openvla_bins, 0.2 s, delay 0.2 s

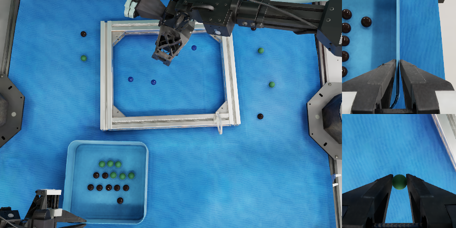R -5 -178 778, -19 14 97, 42 -88 21, 14. L -207 248 686, 71 16 69, -2 98 -21, 3. Camera 791, 3 -21 -98

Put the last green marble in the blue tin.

128 128 128 128 128 128 0 128 128 128 128 128 128 0
